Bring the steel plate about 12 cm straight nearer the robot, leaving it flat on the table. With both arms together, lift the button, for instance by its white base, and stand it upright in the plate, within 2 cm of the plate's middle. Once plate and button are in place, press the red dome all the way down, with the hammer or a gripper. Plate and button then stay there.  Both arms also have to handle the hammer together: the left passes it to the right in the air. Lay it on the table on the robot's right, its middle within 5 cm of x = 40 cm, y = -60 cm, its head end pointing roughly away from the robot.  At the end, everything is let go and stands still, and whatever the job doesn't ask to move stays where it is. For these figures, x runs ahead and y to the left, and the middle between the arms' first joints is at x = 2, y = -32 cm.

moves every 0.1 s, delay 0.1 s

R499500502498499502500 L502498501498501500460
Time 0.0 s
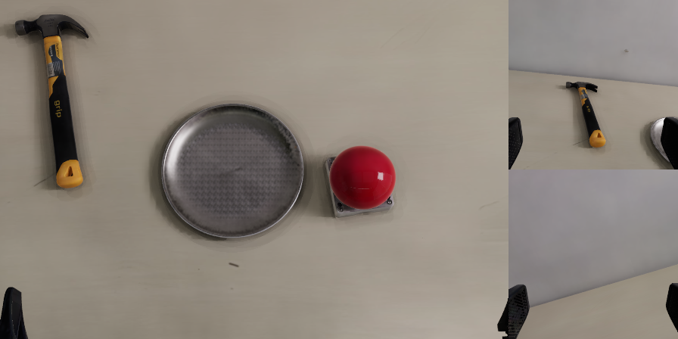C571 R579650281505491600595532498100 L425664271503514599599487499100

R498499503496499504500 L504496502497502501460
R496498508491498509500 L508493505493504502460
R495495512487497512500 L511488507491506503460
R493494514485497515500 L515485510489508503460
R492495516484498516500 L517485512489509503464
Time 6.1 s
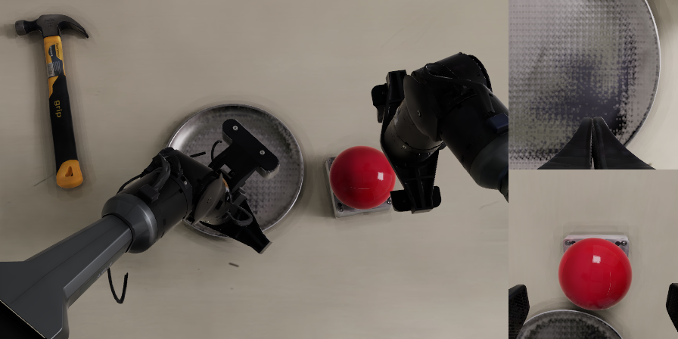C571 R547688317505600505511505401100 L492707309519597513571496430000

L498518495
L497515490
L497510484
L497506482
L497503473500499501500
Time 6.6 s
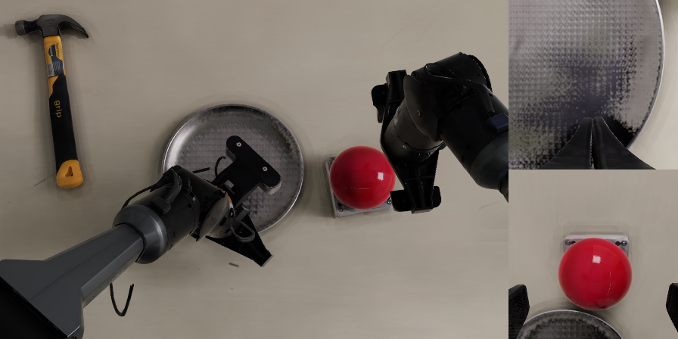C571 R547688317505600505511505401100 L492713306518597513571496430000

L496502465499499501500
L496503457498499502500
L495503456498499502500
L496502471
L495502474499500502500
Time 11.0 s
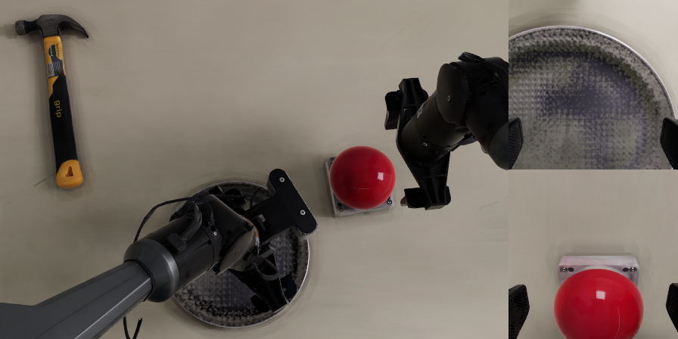C571 R552701319493600498512499401100 L502703295521597508549496413099

R496521499499500505500 L532486540504515491500
R495519498500500504500 L530485537504514491500
R496517498500500503500 L531486537504514491500
R497514499 L530486536504514492500
R497512499500501502500 L529487534504513492500
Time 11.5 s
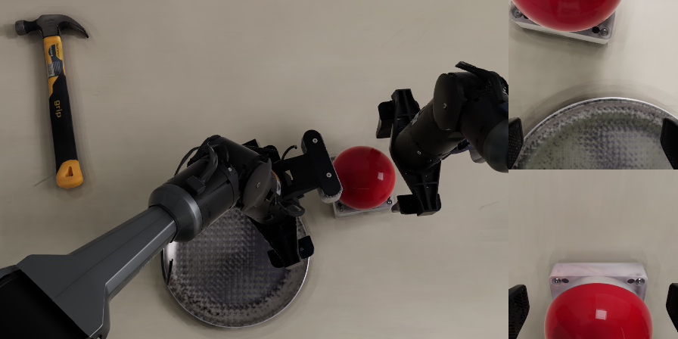C571 R550708319489599497512498401100 L512703308529596503530494405099

R497509498 L523487527504510493500
R498506498 L521490520503506494500
R498504498 L520492515503504495500
R498503498 L520493513503502495500
R499503498 L519493511503502495500
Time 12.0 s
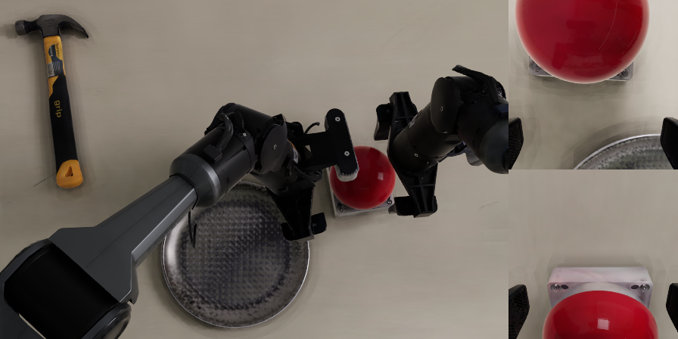C571 R550710319488599497511498401100 L518705316533594500520493402099

R499503498 L518491510503501495500
R499503498 L517491510503501496500
R499502498 L517490509503501496500
L517490508503501496500
L515490508503501496500
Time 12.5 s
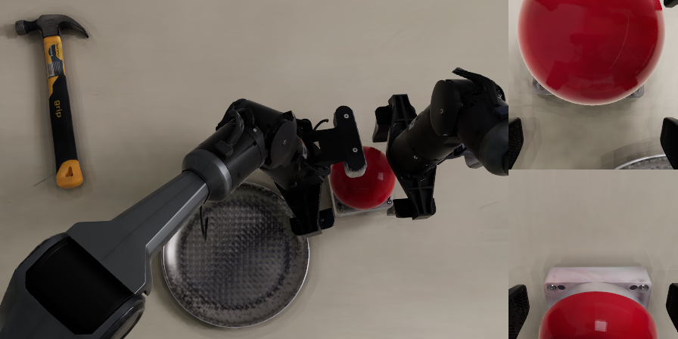C571 R549711319487599497511498401100 L521708317534594499518493402099

L512488508503501496500
L511487507503500496500
L510486507504500496500
L510485507504500496500
L510485507504500496500
L509485507504500496500
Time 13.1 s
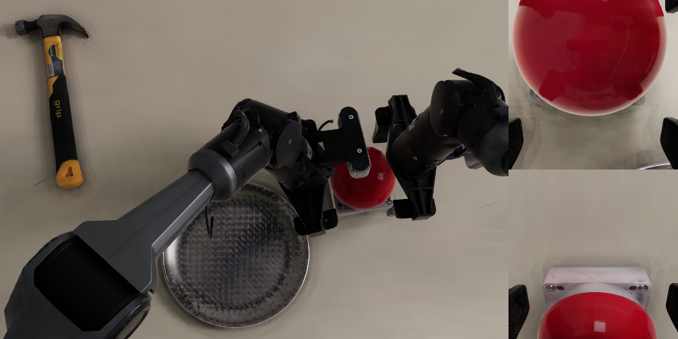C571 R549711319487599497511498401100 L522708318534594499517493402099

L508487507503500496500
L506490505502500497500
L504492504
L502495502
L501497501
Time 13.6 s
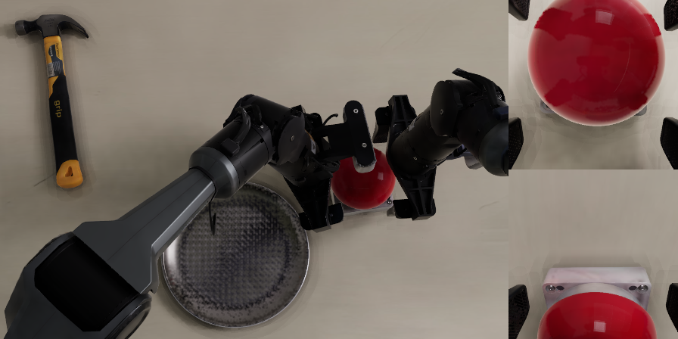C571 R549711319487599497511498401100 L524706319536593501517494402099

L501498501
hold
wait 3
R499503501499499500500 L502504499
R499506501 L504508499
R498509501498499500500 L507512499500501501500
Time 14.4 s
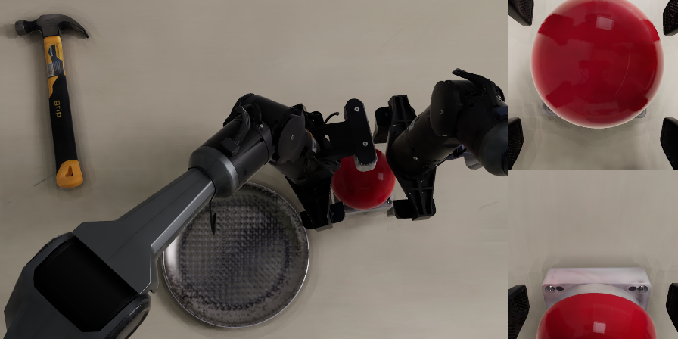C571 R549712319487599496512498401100 L525705319537593502517495402099

R497508502 L508515499
R496507503499499500500 L506518498
R497504504 L503516498499501501500
R497503505 L502514499
R497503505500499500500 L503513500499501501500
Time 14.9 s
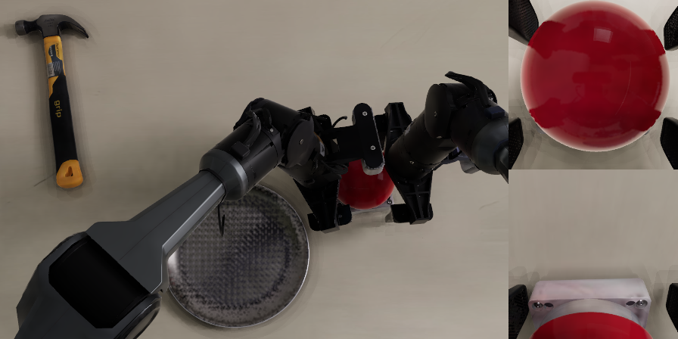C571 R549716317488599493512494401100 L527708319537593502516495401099

R496504505 L504514500
R496504504499499500500 L504515499
R497502504 L502513497
R498500505 L500510497
R498498504 L500508497
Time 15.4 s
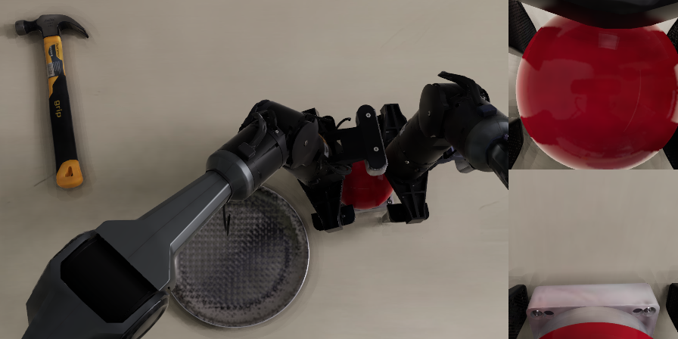C571 R549718318488599492513493401100 L529711320537593502515495401099

R499498503 L499507498
R499498503 L499507497
R499498503500499501460 L499508497499500501460
R499498502500499501460 L499507497499500501460
R499499500500499500460 L499505498499500501460
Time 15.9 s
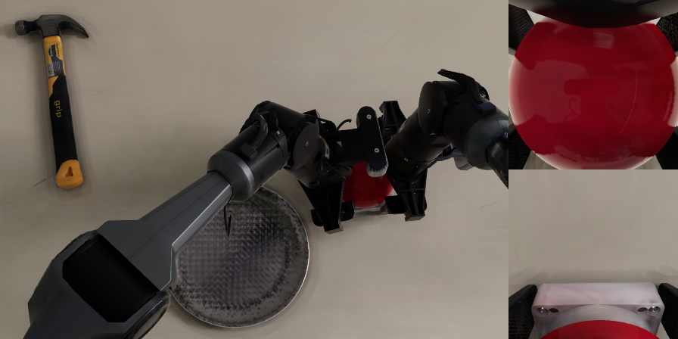C571 R548718319488599492513494401085 L529712320537593501515495401085

R499499499500499500460 L499504499499500501460
R499499499500500500460 L499504499500500501460
R500499500500500500460 L499504499
L499504499
L499504499
L499503499
L499503499
L499503499
L500503499
L500503499
L499502499
R500486500 L500487499
R500472500 L500472499
R495460497 L495461496
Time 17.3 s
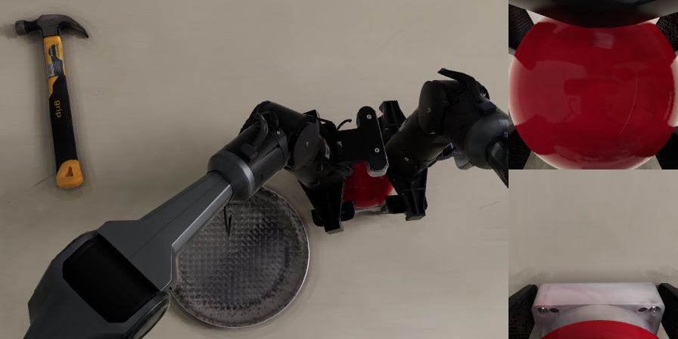C571 R548717319488599492514493401085 L529711320537593501516494401084

R490452496501499500490 L490453495
R478461491501499500490 L478462490501499500490
R467474485501498500490 L467476484501498500490
R467484485501498500490 L467486484
R466490484501498500490 L467492483501499500490
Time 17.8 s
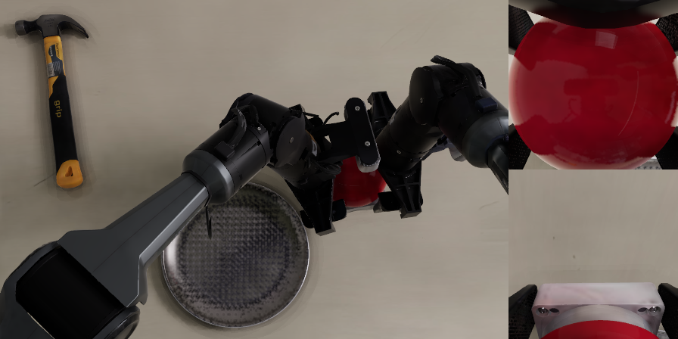C571 R542705316489599490518493402085 L523699316537593502520494402084

R465492483501498500490 L465494481501499500490
R468493484 L468495482501499500490
R467494483502499500490 L467495482502499500490
R465494483502498501490 L465495481502499500490
R468494485 L468495483
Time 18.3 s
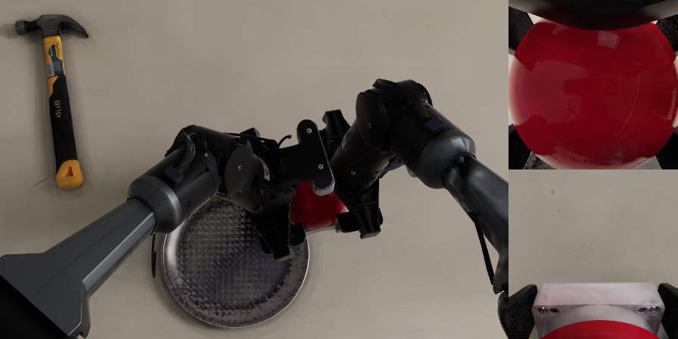C571 R528704309490599489524492403085 L509698308537593503526493404084

R467494485502499501490 L467495483502500500490
R464494484502498501490 L464495482502499500490
R467494486 L467494484
R466498487502499501490 L467499484503499499490
R465504488502498501490 L466504484503499499490
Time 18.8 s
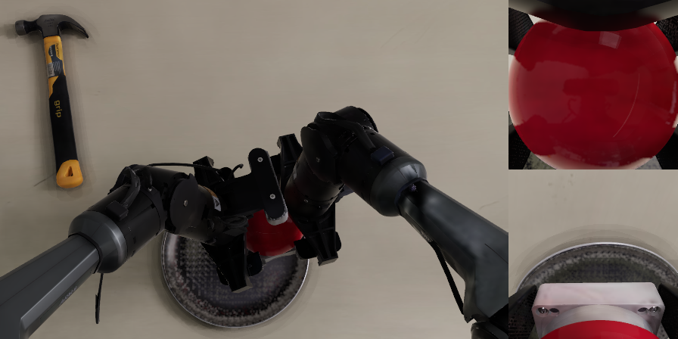C571 R515704301490599489528492404085 L496698299536593505530493405084

R471505492 L472505488
R480510497 L481510494503501500490
R487514500 L489514498
R490517501502501501490 L491516500
R494512501 L494511501502502500490
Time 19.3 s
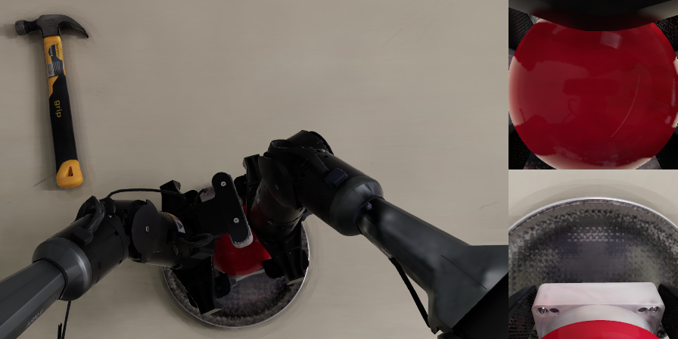C571 R506709297491599489532492405085 L487703294536593506534493406084

R496511502 L497509501502502500490
R498510502 L498508501
R498510502 L498509501
R498510502 L499508501501503500490
R499509501 L499508500
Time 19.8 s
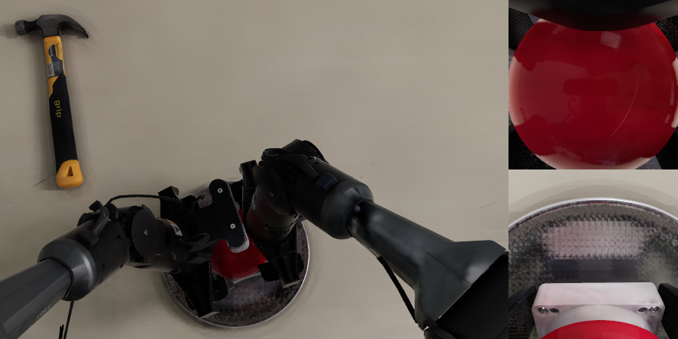C571 R505713297491599490532493406085 L486708294536593507534494406084

R499509501 L499507500
R499509501 L499507500
R498506502 L499505500
R499504502 L499502501
R499501501
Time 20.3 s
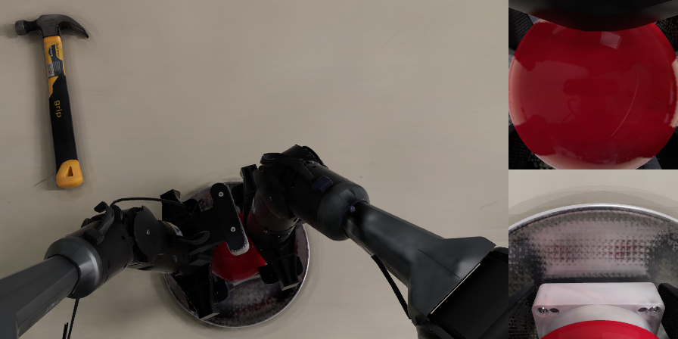C571 R505717297491599490531493405085 L486711294537593507533494406084

R499501501
R499501501
R499501502
hold
hold
R499500500 L499496500502501499490
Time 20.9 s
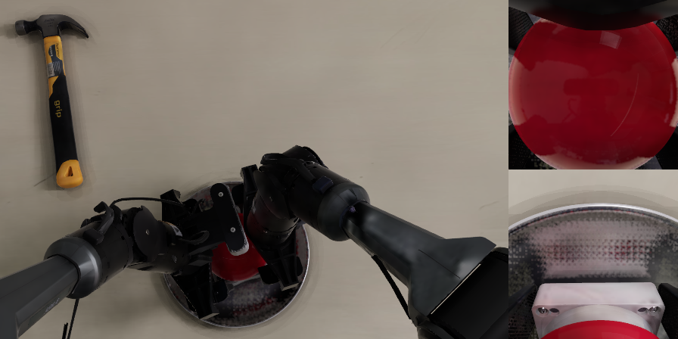C571 R505717297491599490531493405085 L486711294537593507533494406084

R499498500 L500493500
R499498500501500501516 L500494500502501499516
R500498500501500500516 L500494500502501499516
R500498500500500500513 L500494500501500499513
R501498501 L501493501
